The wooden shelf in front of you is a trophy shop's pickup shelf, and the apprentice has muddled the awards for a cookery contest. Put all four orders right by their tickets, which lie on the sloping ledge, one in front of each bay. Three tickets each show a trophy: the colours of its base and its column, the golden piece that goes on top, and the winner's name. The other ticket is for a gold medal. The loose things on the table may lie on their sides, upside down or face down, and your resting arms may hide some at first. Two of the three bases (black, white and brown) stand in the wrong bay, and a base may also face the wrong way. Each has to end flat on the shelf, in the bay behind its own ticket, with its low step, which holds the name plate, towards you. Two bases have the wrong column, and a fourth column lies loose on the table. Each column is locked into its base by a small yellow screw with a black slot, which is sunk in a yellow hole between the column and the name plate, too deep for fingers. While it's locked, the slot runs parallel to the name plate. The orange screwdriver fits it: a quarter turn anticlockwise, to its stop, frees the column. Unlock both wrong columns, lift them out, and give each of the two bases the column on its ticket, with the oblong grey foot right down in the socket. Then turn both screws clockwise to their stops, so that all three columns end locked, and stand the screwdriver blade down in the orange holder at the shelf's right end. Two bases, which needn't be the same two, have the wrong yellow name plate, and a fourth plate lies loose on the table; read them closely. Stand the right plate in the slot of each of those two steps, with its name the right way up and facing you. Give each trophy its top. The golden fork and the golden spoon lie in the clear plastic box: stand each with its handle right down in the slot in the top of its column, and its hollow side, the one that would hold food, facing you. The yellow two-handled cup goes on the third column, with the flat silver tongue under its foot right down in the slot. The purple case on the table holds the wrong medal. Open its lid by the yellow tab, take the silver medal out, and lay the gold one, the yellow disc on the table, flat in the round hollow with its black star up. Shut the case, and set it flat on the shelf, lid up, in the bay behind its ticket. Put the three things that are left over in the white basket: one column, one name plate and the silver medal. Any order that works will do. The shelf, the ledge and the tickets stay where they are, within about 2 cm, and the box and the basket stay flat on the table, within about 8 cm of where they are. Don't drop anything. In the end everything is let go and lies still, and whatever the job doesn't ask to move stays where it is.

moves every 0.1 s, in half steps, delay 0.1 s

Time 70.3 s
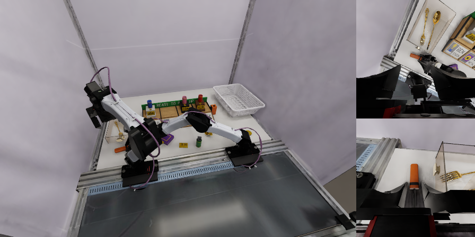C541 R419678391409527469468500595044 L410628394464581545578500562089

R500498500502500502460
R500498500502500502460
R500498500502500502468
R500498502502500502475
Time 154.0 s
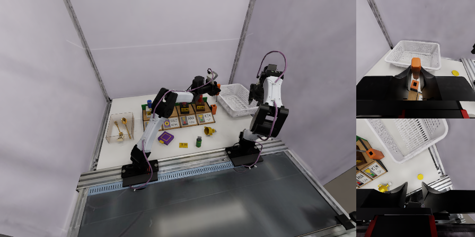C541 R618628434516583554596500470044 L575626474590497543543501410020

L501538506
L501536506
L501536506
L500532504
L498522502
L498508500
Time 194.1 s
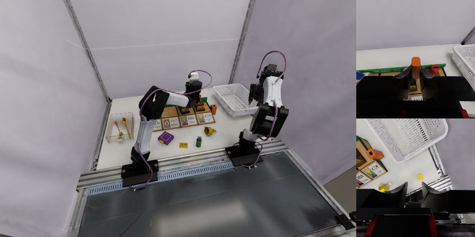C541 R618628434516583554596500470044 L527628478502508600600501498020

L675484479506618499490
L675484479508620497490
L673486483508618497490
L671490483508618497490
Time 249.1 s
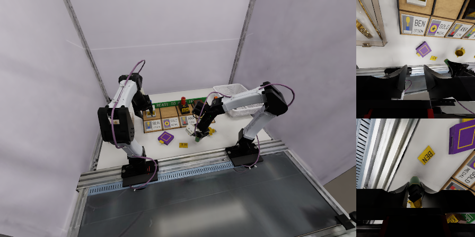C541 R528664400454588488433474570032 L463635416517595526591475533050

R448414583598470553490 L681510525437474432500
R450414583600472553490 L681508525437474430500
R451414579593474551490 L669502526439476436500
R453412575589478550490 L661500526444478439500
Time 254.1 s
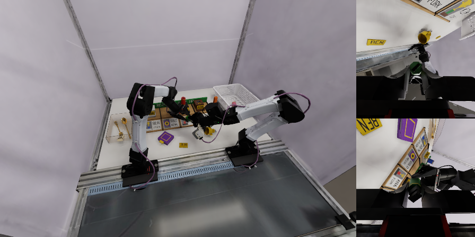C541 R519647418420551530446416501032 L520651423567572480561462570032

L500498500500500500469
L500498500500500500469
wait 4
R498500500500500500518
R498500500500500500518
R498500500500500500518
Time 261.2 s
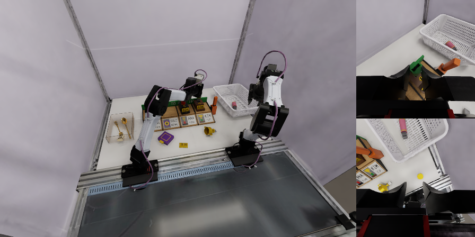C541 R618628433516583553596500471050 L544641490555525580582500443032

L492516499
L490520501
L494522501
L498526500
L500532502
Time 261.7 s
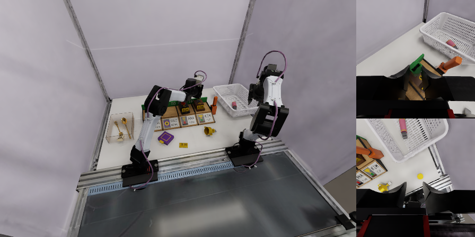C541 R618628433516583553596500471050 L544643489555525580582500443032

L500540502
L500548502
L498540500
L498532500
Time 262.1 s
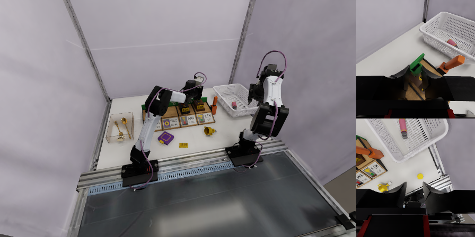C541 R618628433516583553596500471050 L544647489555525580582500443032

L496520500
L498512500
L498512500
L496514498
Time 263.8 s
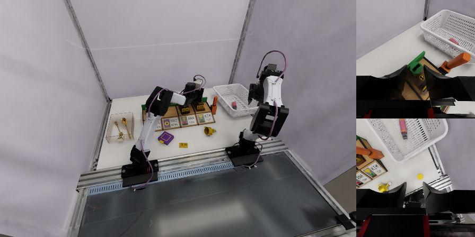C541 R618628433516583553596500471050 L544649489555524580583499444049

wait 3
L494494482
L487486467502502500500
L485474447506508497500
L486444437511512491500
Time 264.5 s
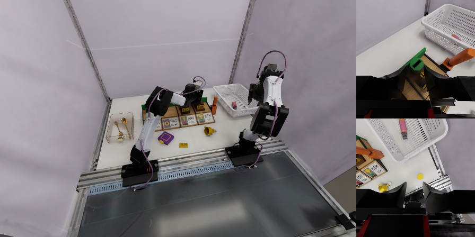C541 R618628433516583553596500471050 L541656486553531579583499444049

L511412425526530477500
L534400412535546468500
L563434409535560466500
L586468411533568471500
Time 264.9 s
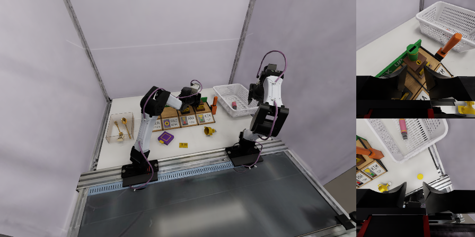C541 R618628433516583553596500471050 L540652475564522573576496435049

L607482443530566475500
L622496470528562479500
L614506491523552484500
L601488502523542486500
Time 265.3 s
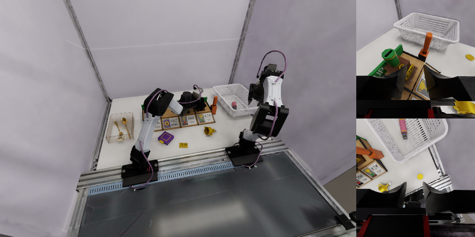C541 R618628433516583553596500471050 L552655470581511557558495419049

L574468501523532486500
L558464496519524488500
L539472492515518492500
L527480489512512495500
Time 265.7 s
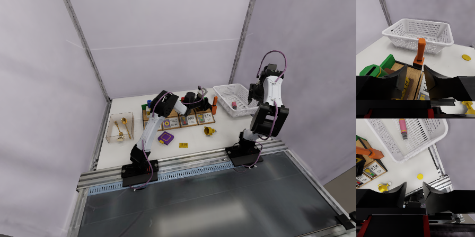C541 R618628433516583553596500471050 L562655472588503547548497412049

L519482490510510497500
L517480492510508497500
L517480492510508497500
L515482492510508497500
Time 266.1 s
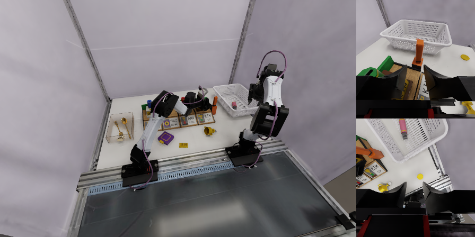C541 R618628433516583553596500471050 L563655472589503546546497411049

L513484493510506497500
L510490495506504497500
L504496498
hold
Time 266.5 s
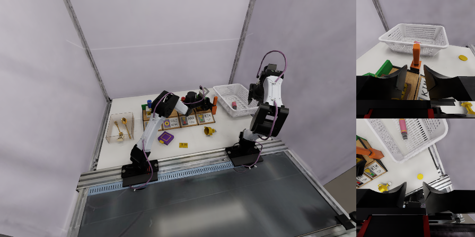C541 R618628433516583553596500471050 L565653471590500543543500410049

hold
hold
hold
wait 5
L515504509498498502488
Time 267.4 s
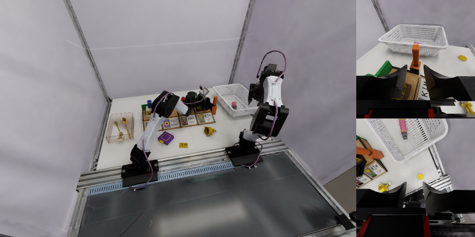C541 R618628433516583553596500471050 L565652471590499543543500410049

L530508515498496502488
L542508520498496502491
L544514516496496502500
L537518512494496505500
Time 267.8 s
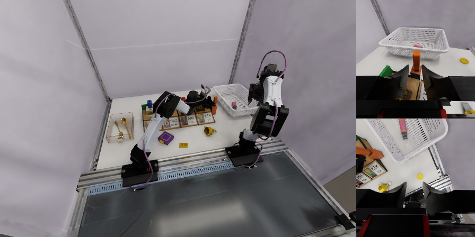C541 R618628433516583553596500471050 L569651473590497543543501410038

L527516513494496505500
L521512514494496505500
L517508514496498504500
L511512509496498504500
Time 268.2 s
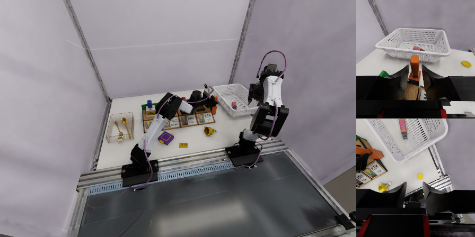C541 R618628433516583553596500471050 L574651475590497543543501410038

L506514503494498505500
L504516500494498505500
L504516500494498505500
L504514500
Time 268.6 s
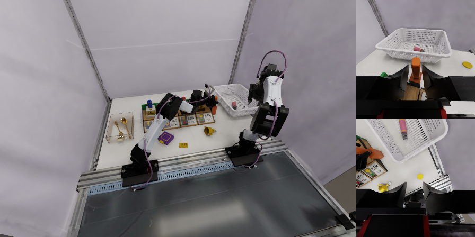C541 R618628433516583553596500471050 L575651476590497543543501410038

L502512500
L502510500
L502508500
L500504502
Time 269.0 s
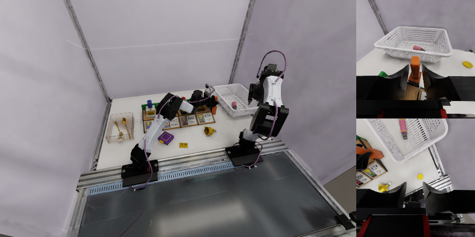C541 R618628433516583553596500471050 L575652476590499544544500410038

hold
hold
hold
hold
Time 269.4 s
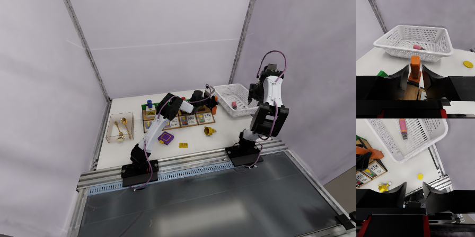C541 R618628433516583553596500471050 L575653476590500544544500410038

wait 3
L500498500502500500462
L500498500502500500462
L500496500502500500475
L500498500502500498481
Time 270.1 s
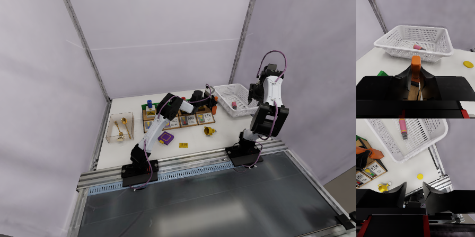C541 R618628433516583553596500471050 L575653476590500544544500410020

L500498500502500498481
L500498500502500498481
hold
hold
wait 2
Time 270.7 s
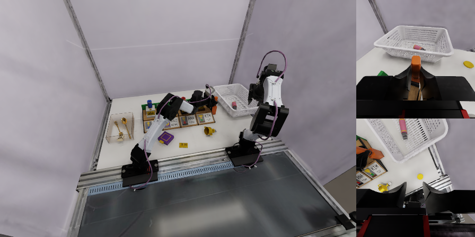C541 R618628433516583553596500471050 L575653476590499544544500410020

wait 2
L500490496
L499480494498500500490
L499464494
L499448492
L499424492
L499398492
L499376492
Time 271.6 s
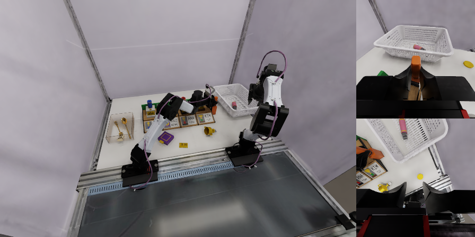C541 R618628433516583553596500471050 L575653476590501544544499410020

L499354494
L499352492506502495490
L497366490506502495490
L497400490
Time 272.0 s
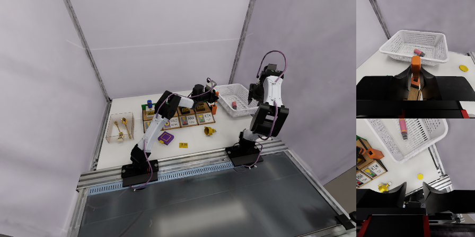C541 R618628433516583553596500471050 L575641476589501545545500411020

L497426490
L497438490
L497440490
L497438490
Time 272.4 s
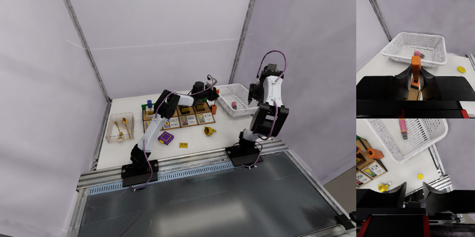C541 R618628433516583553596500471050 L575638476589502545545499411020

L497436490504500496490
L497436492506500495490
L497444494506500495490
L500466496
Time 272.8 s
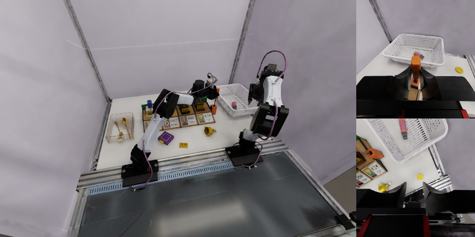C541 R618628433516583553596500471050 L575633476589501545545500411020

hold
L502524500
L502532502494500503490
L502530502
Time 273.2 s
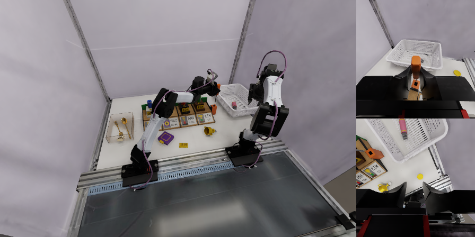C541 R618628433516583553596500471050 L575627475589498545545501411020

L502528502
L502528502
L500528502
L500526502
L500526502
L500524502
L500520502
L500510500
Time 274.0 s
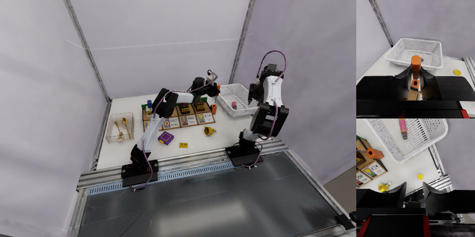C541 R618628433516583553596500471050 L575629475590499545545500410020

hold
L498496500
L500494500
L500494500
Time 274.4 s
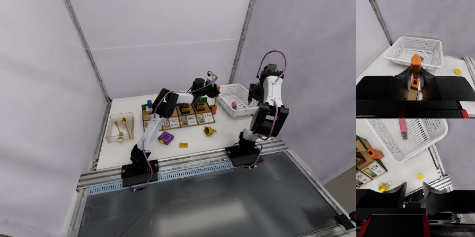C541 R618628433516583553596500471050 L575631475590500545545499410020

L500494500
L500494500
L500496500
L477490514502474500490
L455486531502446498490
L429482535500420498490
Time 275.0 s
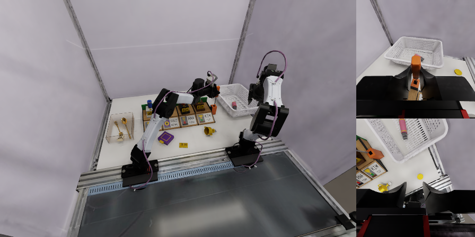C541 R618628433516583553596500471050 L574635476586502551551499414020

L411452533502404498490
L392446531502392500490
L379444532502386500490
L374444528502384500490
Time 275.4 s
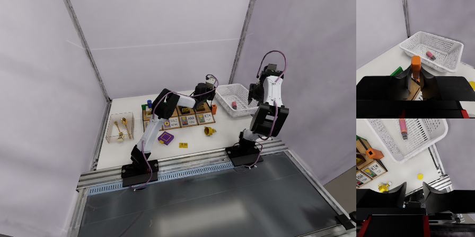C541 R618628433516583553596500471050 L566635478563503578578499437020

L371448521500386502490
L381450516500394502490
L393440510500404500490
L415438510504420498490
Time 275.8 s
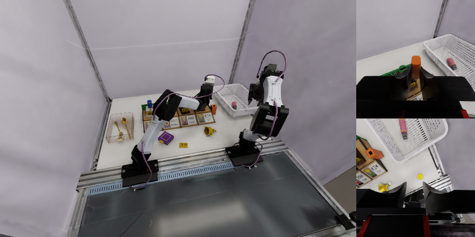C541 R618628433516583553596500471050 L553631481519503598598501481020

L433466509500434500490
L450498507494452505490
L464516503493464507490
L475522507493476507490
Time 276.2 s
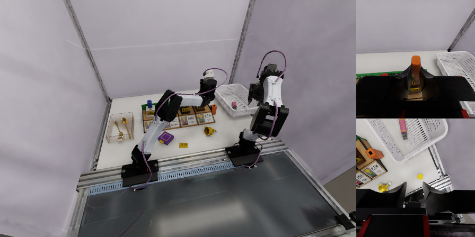C541 R618628433516583553596500471050 L544624483488499599599497512020

L481518512496484502490
L487528513496490502490
L490540517494494505490
L493532513496496504490
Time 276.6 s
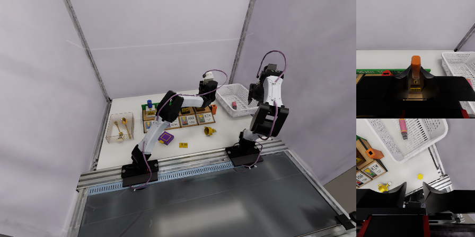C541 R618628433516583553596500471050 L543628483483501599599498517020

L495520509
L493506507
L491500507
L491502507
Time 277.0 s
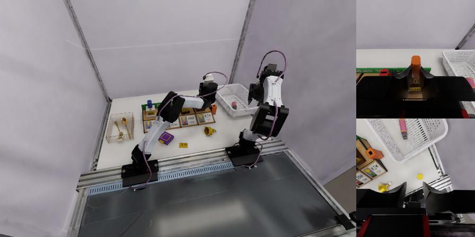C541 R618628433516583553596500471050 L544630484483501599599499517020

L490502505
L492502505
L494502505
L496502502
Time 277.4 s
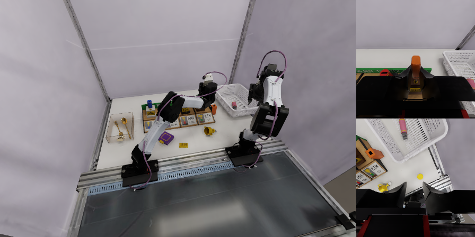C541 R618628433516583553596500471050 L543630484482501598598499518020

hold
hold
hold
hold
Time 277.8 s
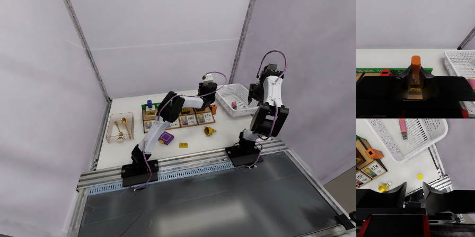C541 R618628433516583553596500471050 L543631484482501598598500518020

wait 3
L504504498
L504510496502498500490
L504518496
L506522495
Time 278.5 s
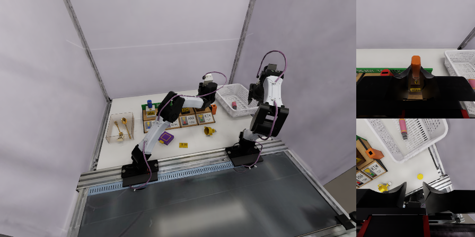C541 R618628433516583553596500471050 L542631484481501598598500519020

L506516495
L505508493
L505504493
L505504493
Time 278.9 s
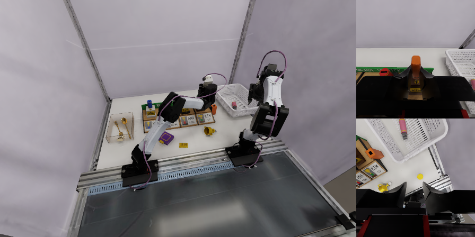C541 R618628433516583553596500471050 L542633485480501598598500520020

L505504493
L505506493
L503506494
L502508496
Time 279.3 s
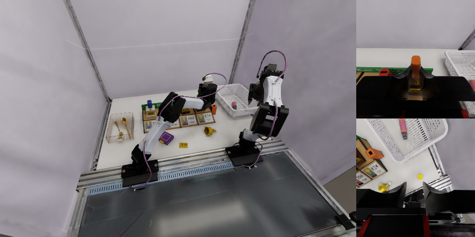C541 R618628433516583553596500471050 L542632485480500598598499520020

L500510496
L500504498
hold
hold
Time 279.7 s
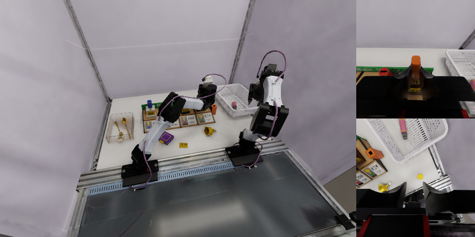C541 R618628433516583553596500471050 L542634485480500598598499520020

hold
L502498498
L504500496
L504500496
L504498496
L504500498
hold
hold
L502500498
L504498498
L504498498
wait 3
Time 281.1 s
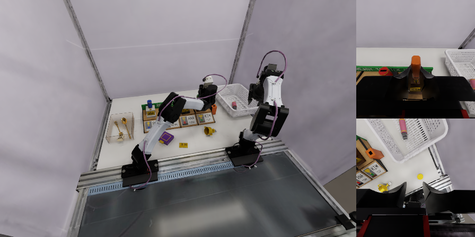C541 R618628433516583553596500471050 L543634484480500598598499520020

hold
L500504500
L500508502
L500514502
L500520502
L500518502
L500514500
L498510500
